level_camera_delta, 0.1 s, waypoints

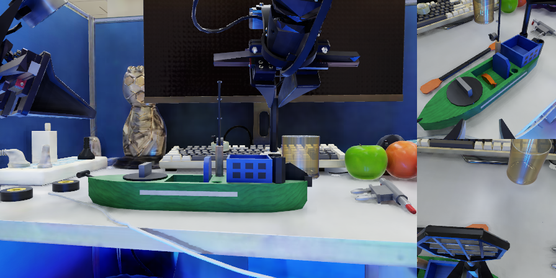R 93 -34 442, 1 58 81, 100 1 -2, 10. L -142 -17 351, 69 34 64, 69 -1 -73, 26. Camera 111, 0 4 100, 100 0 0

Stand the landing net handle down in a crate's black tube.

R501506500501501499490 L500500500500500501499
